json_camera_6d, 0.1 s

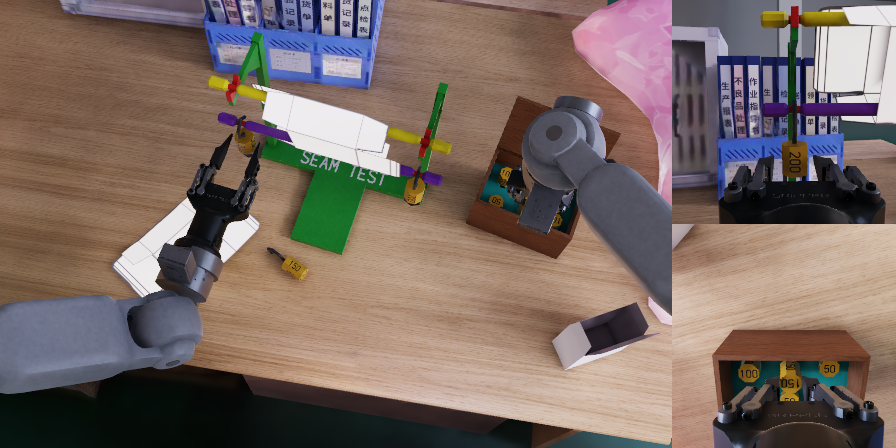R 301 -30 1178, 9 20 98, -92 -37 16, 23. L -139 -120 1130, 31 -88 37, 95 28 -12, 44. Camera 1163, 0 -39 -92
{"right": {"position": [0.301, -0.030, 1.178], "rotation": [-0.389, 0.910, -0.146, -0.917, -0.366, 0.160], "gripper": 0.023}, "left": {"position": [-0.139, -0.120, 1.130], "rotation": [0.000, -0.387, -0.922, 0.951, 0.285, -0.120], "gripper": 0.044}}

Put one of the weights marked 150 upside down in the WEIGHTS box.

{"right": {"position": [0.301, -0.028, 1.183], "rotation": [-0.390, 0.909, -0.146, -0.916, -0.367, 0.161], "gripper": 0.013}, "left": {"position": [-0.139, -0.120, 1.130], "rotation": [0.000, -0.386, -0.922, 0.951, 0.285, -0.120], "gripper": 0.044}}
